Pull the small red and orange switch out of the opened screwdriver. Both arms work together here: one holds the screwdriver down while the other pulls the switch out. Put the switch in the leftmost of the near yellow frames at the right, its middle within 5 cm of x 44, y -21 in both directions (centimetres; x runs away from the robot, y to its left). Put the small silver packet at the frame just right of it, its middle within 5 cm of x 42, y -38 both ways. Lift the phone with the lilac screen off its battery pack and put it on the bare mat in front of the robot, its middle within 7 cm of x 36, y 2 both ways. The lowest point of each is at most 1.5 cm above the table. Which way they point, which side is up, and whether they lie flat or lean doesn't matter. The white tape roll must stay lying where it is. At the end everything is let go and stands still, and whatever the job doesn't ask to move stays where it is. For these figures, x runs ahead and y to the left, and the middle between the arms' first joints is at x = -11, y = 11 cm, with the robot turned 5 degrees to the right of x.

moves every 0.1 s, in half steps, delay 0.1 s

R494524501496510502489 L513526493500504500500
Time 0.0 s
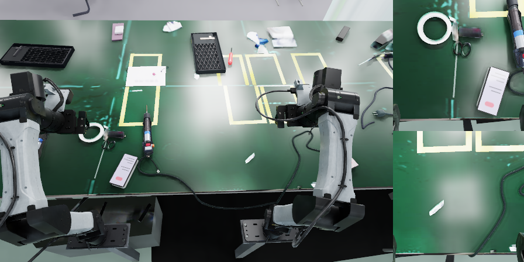C555 R580652366497587548600501506098 L404652356498588547600500503098

R486546503492520503489 L526552487498510500500
R480566502489530505494 L535572478498512500500
R480564502492536503489 L538566480502514502500
R485556504496540504489 L536560486506514503500
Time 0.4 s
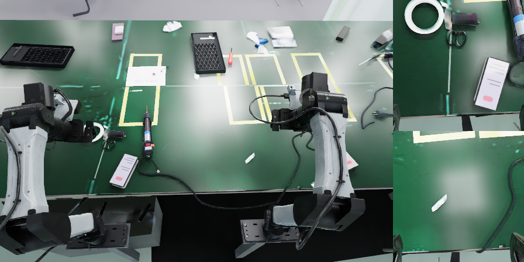C555 R577661366498591541600503499085 L408663353502591542600499499098

R487552507498542502494 L533558489508514503500
R487554509498544504489 L533562489508514503494
R487556507496544504490 L535562490508514503494
R487558507496544504495 L535562490506514503500
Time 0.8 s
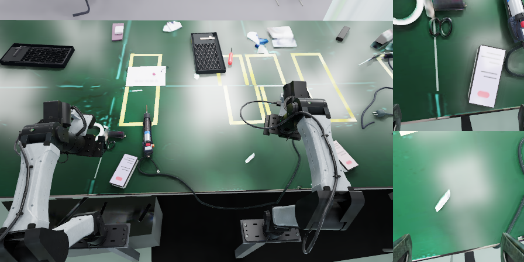C555 R574672366503594535598504482070 L415676349505591541600499490094

R487564509494544503489 L533562491506512501500
R485570508492544503489 L533564491506510501500
R485572508490544503494 L533566491506510501500
R485570508490542501489 L535566494506510501500
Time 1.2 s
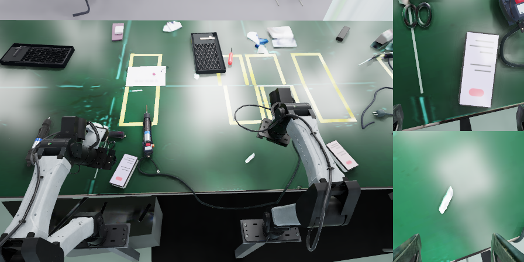C555 R570682366507595529593505464058 L421689345509592539598499481093

R483570508492542501489 L532566497506510501500
R483570506492542501494 L532566499506510501500
R485572504490542501489 L527568513508506501500
R487572505490542501489 L522568524508502501500
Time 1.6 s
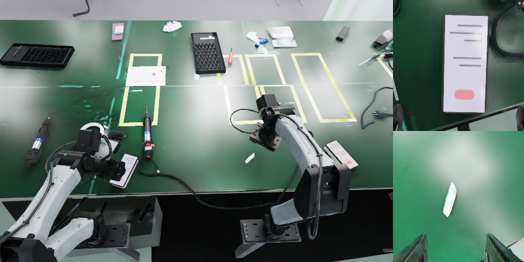C555 R567694367509597521585503448045 L427702342511592536596499473093

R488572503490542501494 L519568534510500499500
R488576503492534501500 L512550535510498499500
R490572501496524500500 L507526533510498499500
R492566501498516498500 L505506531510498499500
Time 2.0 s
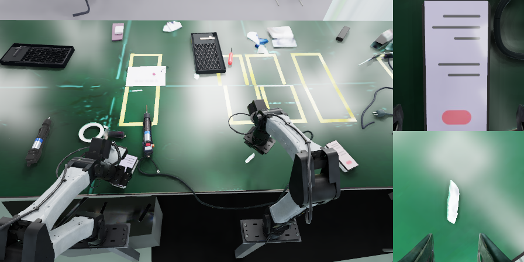C555 R564705368510599514575501433037 L429714344512593536596499472093

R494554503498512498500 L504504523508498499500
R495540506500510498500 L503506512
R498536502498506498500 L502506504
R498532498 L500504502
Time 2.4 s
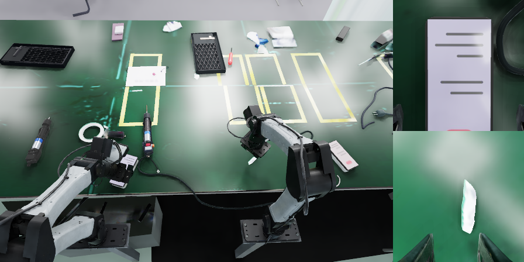C555 R563713369510599513571502429037 L430714347512591540596499472093

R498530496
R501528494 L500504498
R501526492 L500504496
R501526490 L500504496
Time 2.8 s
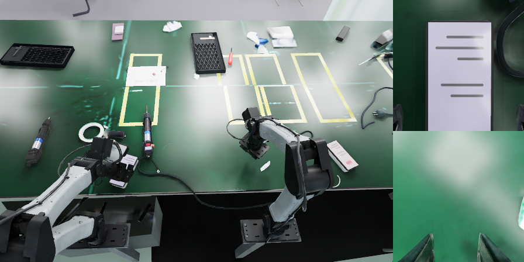C555 R563717370510599513570502429037 L430715347512591540596499472093

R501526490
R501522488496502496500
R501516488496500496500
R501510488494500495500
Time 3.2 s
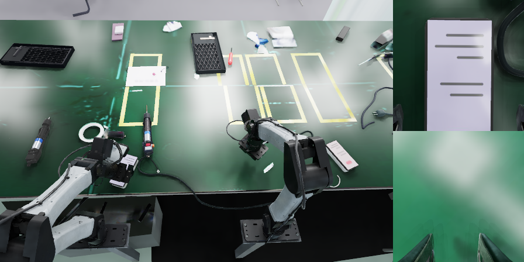C555 R562719370510599514570503429037 L430715347512591540596499473093

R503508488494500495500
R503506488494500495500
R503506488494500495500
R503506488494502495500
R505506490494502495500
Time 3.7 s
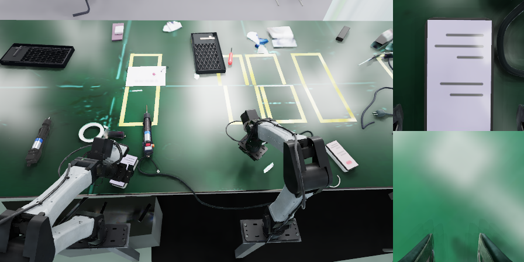C555 R562720370510598514570503429037 L430715347512591540596499473093

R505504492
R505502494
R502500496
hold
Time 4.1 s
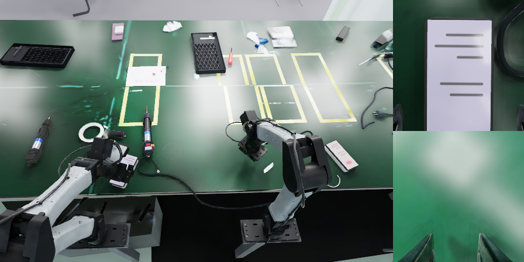C555 R562721369512599512570500428037 L430715347512591540596499473093

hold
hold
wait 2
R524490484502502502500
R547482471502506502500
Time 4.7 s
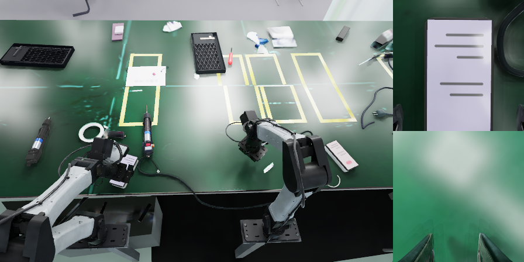C555 R563721368512599512570500428037 L430715347512591540596499473093

R545480471
R549474473504504502500
R545478477504502502500
R545482471
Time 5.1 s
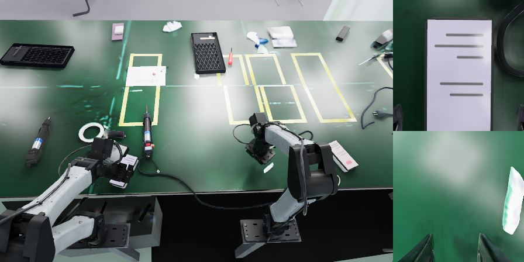C555 R570719364513599510566499425037 L430715347512591540596499473093

R532484479
R522492484504496502500
R520498486504494502500
R520502486504496502500
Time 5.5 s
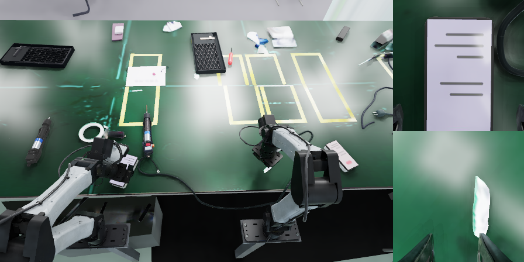C555 R576719360514599509564498423037 L430715347512591540596499473093

R519498494508496503500
R514496499510496503500
R514496501510496503500
R514496503510496505500
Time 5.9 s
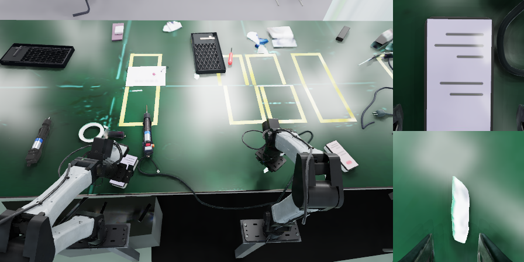C555 R579720356515599507564496423037 L430715347512591540596499473093

R514496503510496505500
R510494505510496505500
R503492508510494505500
R499490512510494505500
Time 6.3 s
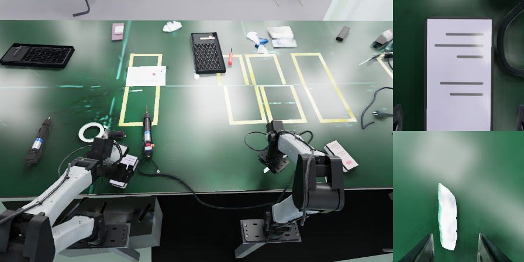C555 R582721355515599507564496423037 L430715347512591540596499473093

R497492512508496505500
R497492510508496505500
R497492510508498505500
R497492510508498505500
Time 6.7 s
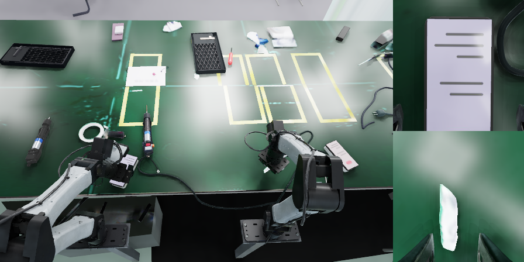C555 R582721355514599508565497424037 L430715347512591540596499473093

R497494506506498503500
R498498504
hold
hold
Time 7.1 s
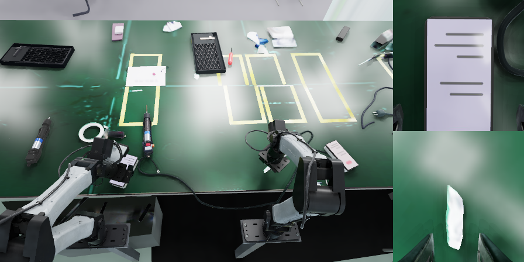C555 R581720357512599511566500425037 L430715347512591540596499473093

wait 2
R504516502 L500510504
R507532507500504500500 L501520508
R507536507 L503528514
R505532507 L504528521
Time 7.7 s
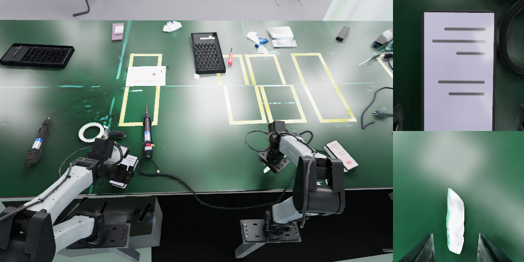C555 R582722357512599512565501424037 L430718346511592537596499473093

R503522506 L506512523508500499500
R503518506 L504500521510500499500
R504516502 L504492519510500499500
R502514500 L502492516508500499500
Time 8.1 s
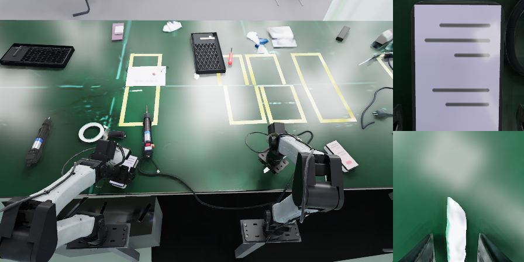C555 R582724358513598513565501424037 L430721347512592537596499472093

R502510498 L501494512
R500508498 L501494510
R500508498496500500495 L499496508504500500495
R500510498496500500495 L499496506502500500495
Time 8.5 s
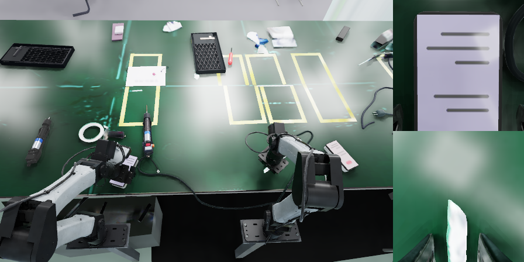C555 R582725358513598513565502424036 L431721348512591539596499472092

R500508498496500500490 L500498504502500500490
R500506498498500500490 L500498502500500500490
R500506500498500500490 L500498502500500500490
R498506500498500502490 L500498500500500500490
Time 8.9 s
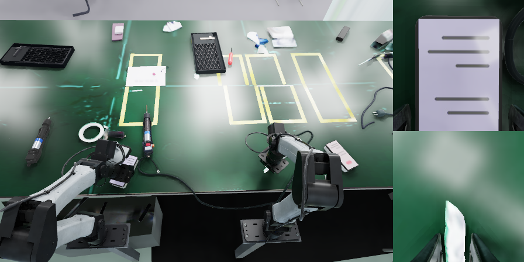C555 R583725358513598512565501424023 L431720349512591540596500472079

R498506498498500502490 L500498500500500500490
R498504496498500502491 L500498500500500500490
R498504496498500502492 L498498500500500500490
R498504496498500500495 L500498500500500500490
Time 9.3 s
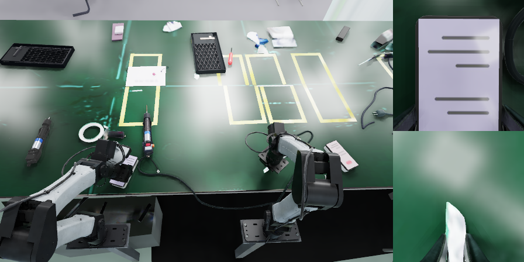C555 R583725358513598512565501424015 L431720349512591540596500472065

R498504496498500500495 L500498500500500500490
R498504496498500500505 L500498500500500500495
R498504496 L500498500500500500495
R498476496 L500472500500500500495
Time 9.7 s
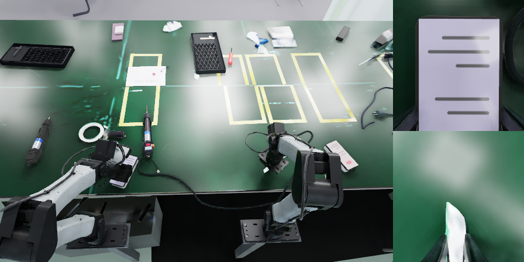C555 R583725358513598512565501424015 L431720349512591540596500472064

R498450496 L500444500500500500505
R498424498 L500418502
R500402502 L501402508
R500418498 L501430506
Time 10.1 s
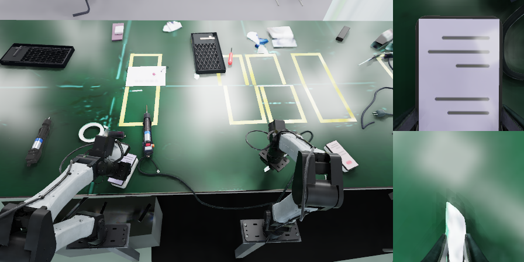C555 R583721358513599510565500424015 L431713349512591539596500472064

R499446490 L500466498
R498474484 L499492492
R499480488 L498494496
R498480496 L500490504
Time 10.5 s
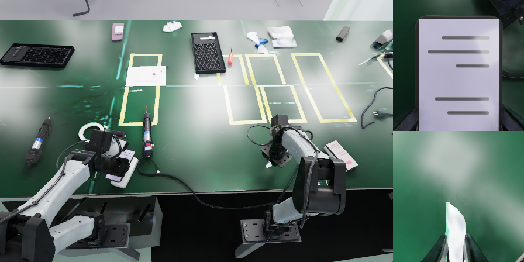C555 R583715358513599510565500424015 L431708348512592538596499472064

R500480502 L501488508
R499482506 L503488510
R501490506 L503488510
R502496504 L501488510
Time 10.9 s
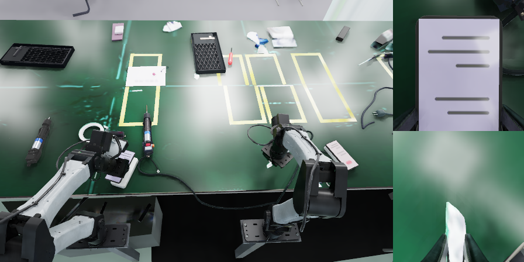C555 R583712358513599511565500424015 L430708348511592537596499472064

L501490508
L501494506
L502498504
L500500504
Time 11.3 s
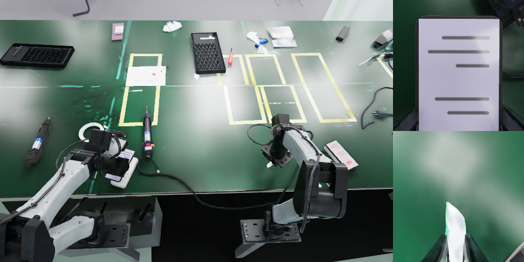C555 R583712358513598511565500424015 L431707349512591539596500472064

hold
hold
hold
hold
hold
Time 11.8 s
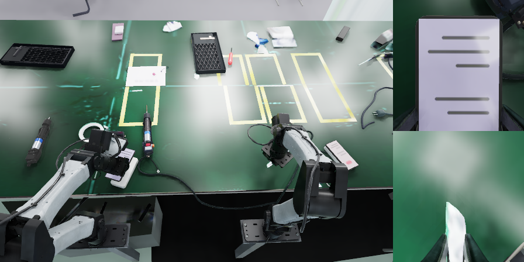C555 R583712358513598512565500424015 L431706349512591540596500472064

hold
R507502529500492500500 L520502522500504500500
R514500558502484498500 L542502545500510500500
R519502583504478496500 L558502564500512500500
R521506589504474496500 L561500573502512498500
R521508591504472496500 L559498573502510498500
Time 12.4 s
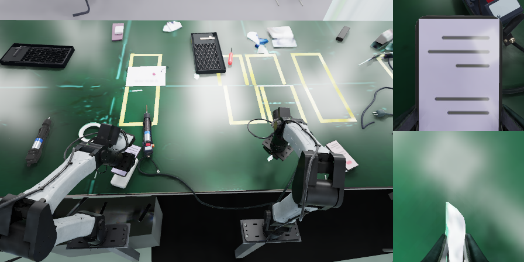C555 R584711366513598513569501428015 L437707355514592538594500466064

R521508591506470497500 L557500570502510498500
R520508593506470497500 L559502569500512498500
R518508592506470497500 L559504567500512500500
R518508594506470499500 L561504567500512500500
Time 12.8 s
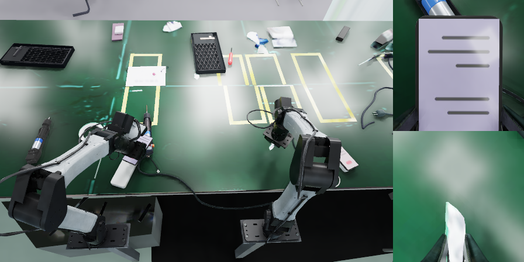C555 R588711381514597518577501436015 L446706367517591538592500460064

R518510592506468499500 L562506565500514500500
R519510590504468498500 L562506565498514500500
R519512590504468498500 L560508563498516500500
R517512590504468498500 L560510561498516502500
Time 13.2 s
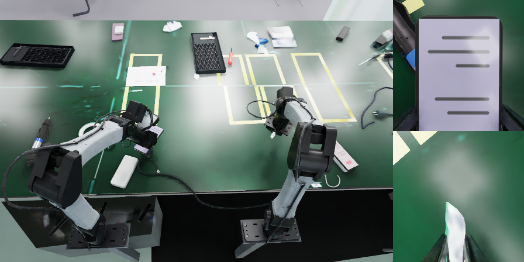C555 R592710396513596524585501447015 L456706380519590538589500454064

R517514586502470498500 L561514553496518502500
R515516584502470498500 L561516551492518501500
R515520582500468498500 L561520547492520501500
R516524580500468498500 L562524545490520503500
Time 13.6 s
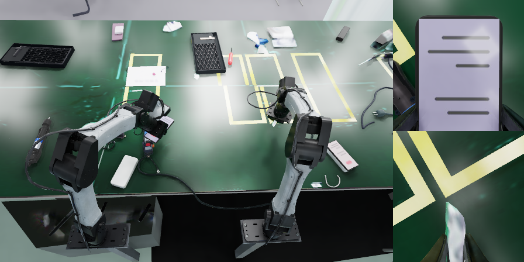C555 R595709412512595530591501459015 L466705392522589539585501448064

R516526578500468498500 L562526539490520503500
R514536576498474500500 L567536529490516503500
R514546574496480502500 L570546521490512503500
R512554574494484501500 L571554516488510503500
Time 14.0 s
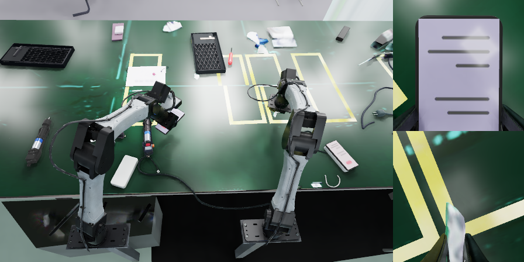C555 R598710427511593535595500470015 L476706403525589538581502442064

R510562555492488503500 L573560512488506503500
R506566537491492505500 L568562507490502503500
R504564521489494505500 L558560502490500503500
R503554514491494505500 L544552499490498503500
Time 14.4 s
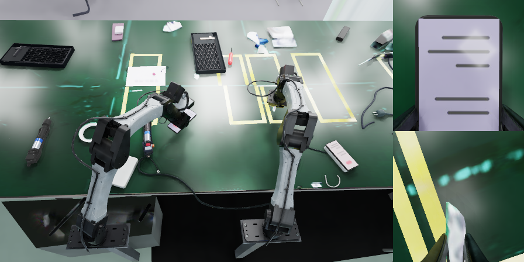C555 R601716438510593535597499474015 L489713407527589535578501437064

R499546508494496503500 L532548499492496503500
R498540498493496505500 L522544498491496505500
R496536496494496503500 L518542498491496505500
R496536498494496503500 L517542496491496505500
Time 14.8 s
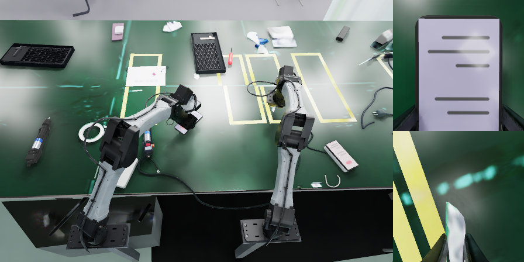C555 R601718439510593534597499475015 L496717409528590535578500437064

R498538498496496504500 L513540491491496505500
R498538498496496504500 L509540489491498505500
R498538498496496504500 L507536491491498505500
R498536500496498504500 L505538490494498503500
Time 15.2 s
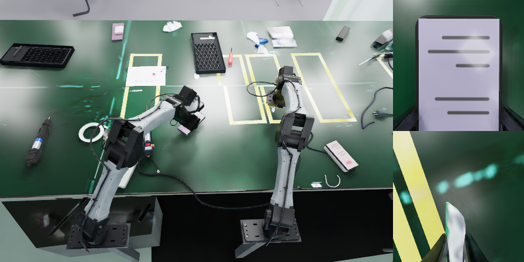C555 R601719439510594534597499475015 L499719409527590534578500438064

R498536500496498504500 L503540492494498503500
R498536500496498504500 L503538490494498503500
R498534500496498504500 L501540490493498505500
R498530500 L501538490493498505500
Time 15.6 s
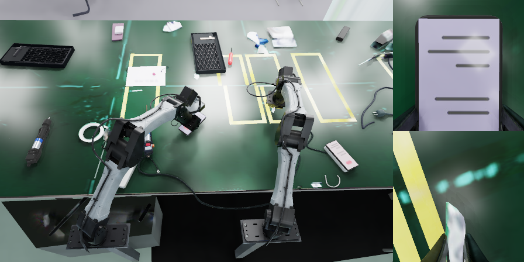C555 R601720439510594533597499475015 L499720409527590534578500438064

R500518502 L499534490494498503500
R500504504 L499528492494498503500
R502496504504498500521 L499526492494498503532
R500496504502498500522 L499526492494498503532
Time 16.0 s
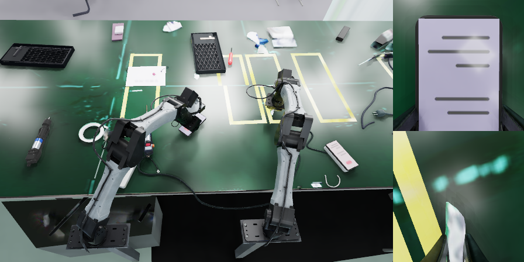C555 R601724439508595531597500476018 L500722409527590534578500438070

R500498500500500500514 L499522492496498504519
R500496498 L497520492
R500496498 L495514493
R500496498 L495512493
